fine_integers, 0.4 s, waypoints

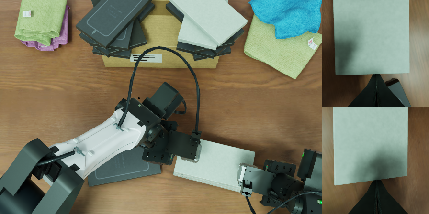R 170 -223 61, 45 32 -83, 89 -22 40, 0. L 219 -18 61, -14 -39 -91, -96 26 3, 0. Camera 32 11 904, 35 0 -94, 0 -100 0
17037,-22310,6110,22380,19294,8892,0,21871,-1810,6124,16848,-21881,3310,0

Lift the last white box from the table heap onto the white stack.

17003,-22614,5795,22540,19175,8911,0,22595,-834,5812,17314,-21787,3263,0
